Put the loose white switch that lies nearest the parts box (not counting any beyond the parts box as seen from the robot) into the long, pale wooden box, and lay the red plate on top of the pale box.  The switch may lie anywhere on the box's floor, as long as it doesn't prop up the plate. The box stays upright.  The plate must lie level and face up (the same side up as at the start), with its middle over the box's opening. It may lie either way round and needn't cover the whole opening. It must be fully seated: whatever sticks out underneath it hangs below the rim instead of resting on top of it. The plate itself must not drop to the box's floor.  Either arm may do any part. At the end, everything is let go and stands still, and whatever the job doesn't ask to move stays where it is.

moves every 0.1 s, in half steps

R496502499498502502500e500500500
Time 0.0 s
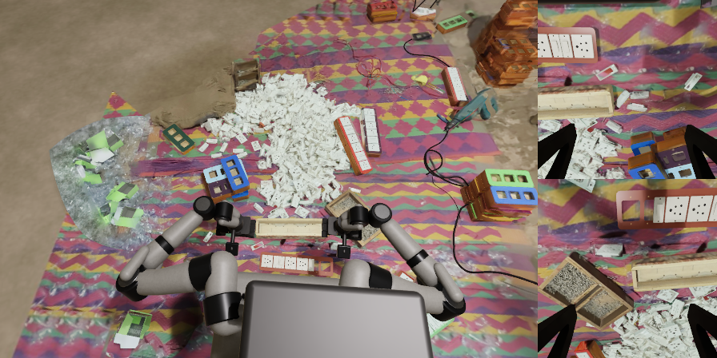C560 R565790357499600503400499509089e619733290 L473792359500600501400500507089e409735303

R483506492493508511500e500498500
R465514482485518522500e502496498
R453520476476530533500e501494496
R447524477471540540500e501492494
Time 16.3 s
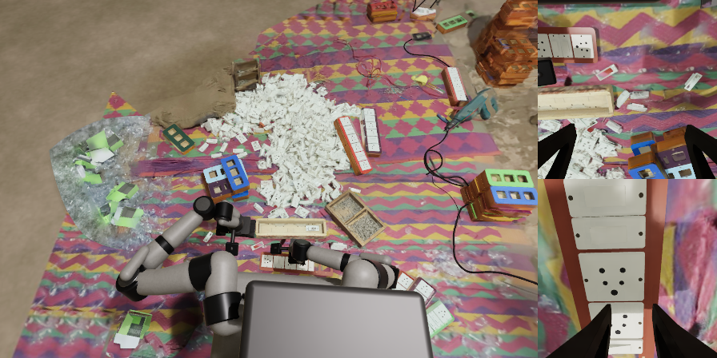C560 R529849352499600499509501600032e589757314 L473792359500600501400500507089e409735303

R475496475505496495500e486512500
R485496490e492506501
R492498497
R491498495
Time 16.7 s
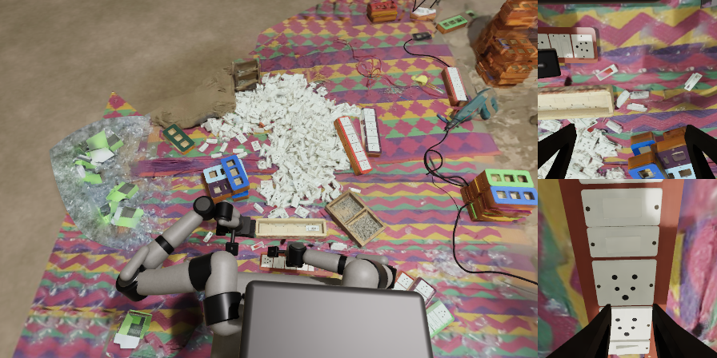C560 R527849351501600502508498600032e587758314 L473792359500600501400500507089e409735303

R491500495
R491498495
R491498495
R494498497
R496500499
R496500499
hold
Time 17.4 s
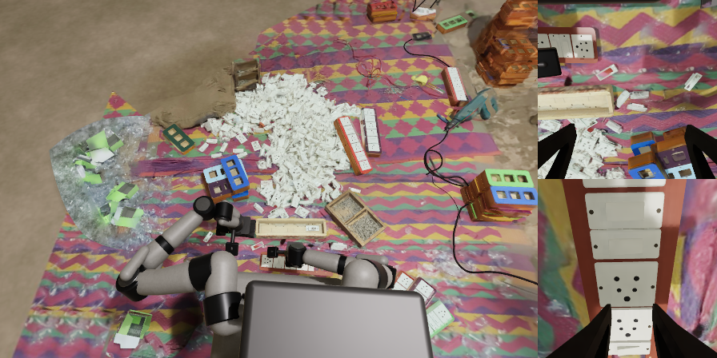C560 R527848350500600501508499600032e587758314 L473792359500600501400500507089e409735303

hold
hold
hold
R500508498498500500540
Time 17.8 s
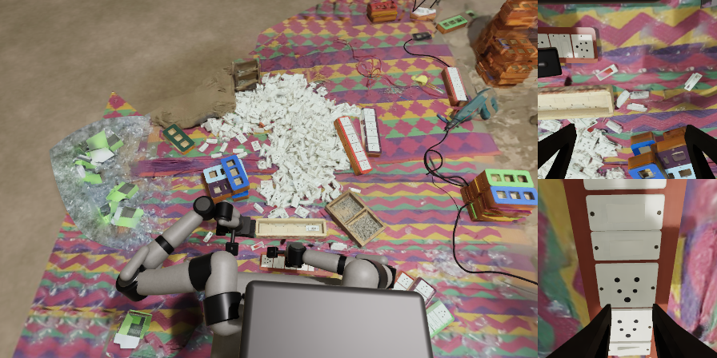C560 R527848350500600501508499600032e587758314 L473792359500600501400500507089e409735303

R499512496498500500540
R501514496500500500540
R502512500500500500525
R502512502500500500513
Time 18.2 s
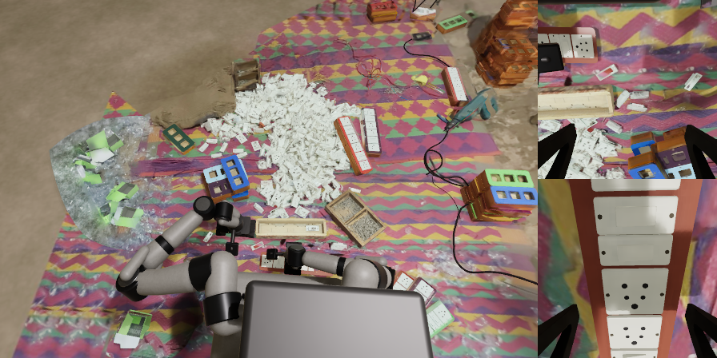C560 R526851349500600500508500600087e587759313 L473792359500600501400500507089e409735303

R502512504
R500510502
R503506506
R501502508
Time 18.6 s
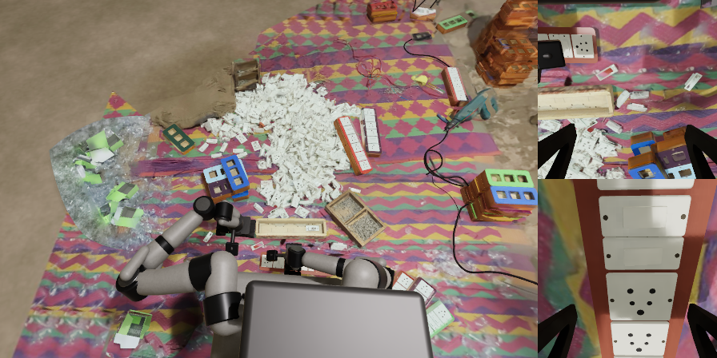C560 R526852348500600499508501600089e586760313 L473792359500600501400500507089e409735303

R503500510
R503500510
R503500510
R503500510
R503500508
R501500504
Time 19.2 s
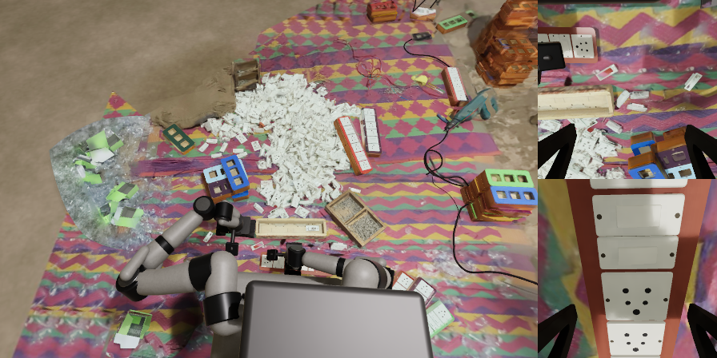C560 R526852349500600500508500600089e586760313 L473792359500600501400500507089e409735303

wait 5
R500502502
R502506504
R502510504
R500512500
R498512496
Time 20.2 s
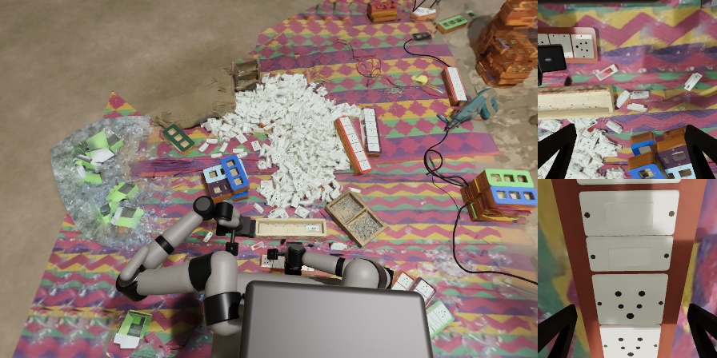C560 R527854350500600500508500600089e586760313 L473792359500600501400500507089e409735303

R498512498
R500512500
R500510498
R498504498
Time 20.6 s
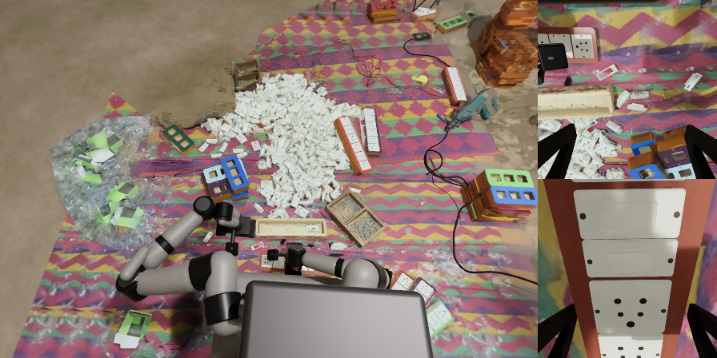C560 R527856350500600500508500600089e585761312 L473792359500600501400500507089e409735303

R498502498
hold
hold
hold
R500500498500500500479
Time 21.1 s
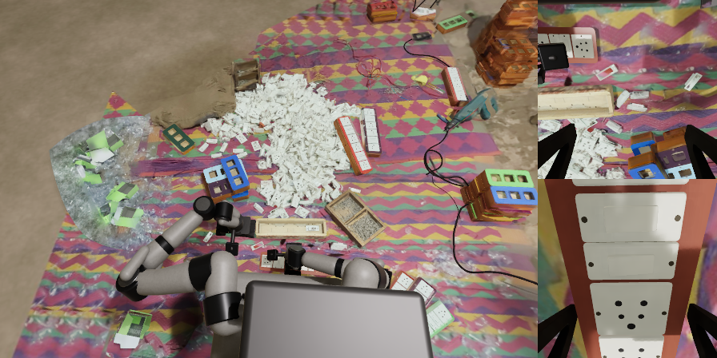C560 R527856350500600500508500600085e585761312 L473792359500600501400500507089e409735303

R500500498500500500479
R500500498500500500488
R500500498500500500488
R500500500500500500488
R500456498
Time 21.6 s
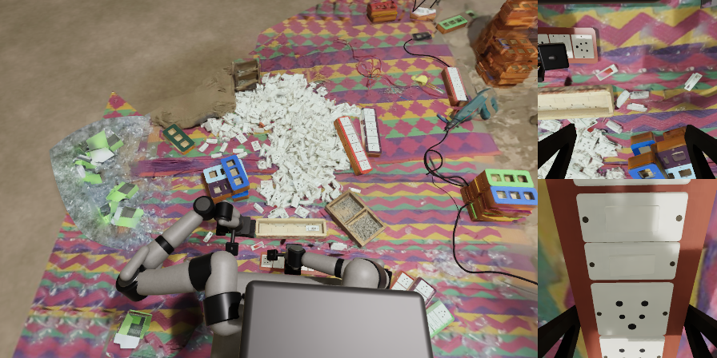C560 R526855349500600501508500600081e585760313 L473792359500600501400500507089e409735303

R500412498
R498402514500496500490
R507420539
R513458527
